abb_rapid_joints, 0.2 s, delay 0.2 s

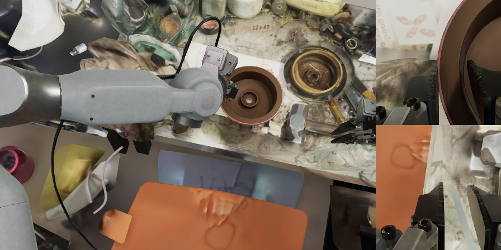R joints 41 39 -89 61 54 3 -86, 508 -265 109, -17 57 -81, 98 11 -14, 21. L joints 135 67 -91 -95 -149 14 -47, 596 5 84, 48 -14 -86, -21 -98 4, 21. Camera 118 -8 1098, 33 7 -94, 22 -98 0
T_ROB_R: MoveAbsJ [40.6,39.0,-89.4,60.9,53.6,3.2,-85.9], vmax, fine, tool0;
T_ROB_R: g_MoveTo 20.8;
T_ROB_L: MoveAbsJ [134.7,67.1,-90.8,-95.4,-149.1,14.1,-46.9], vmax, fine, tool0;
T_ROB_L: g_MoveTo 20.7;

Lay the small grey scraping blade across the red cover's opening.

T_ROB_R: MoveAbsJ [42.4,42.0,-95.5,62.4,48.7,12.8,-81.3], vmax, fine, tool0;
T_ROB_R: g_MoveTo 20.7;
T_ROB_L: MoveAbsJ [136.5,69.5,-90.4,-93.2,-148.5,13.6,-48.3], vmax, fine, tool0;
T_ROB_L: g_MoveTo 0.0;
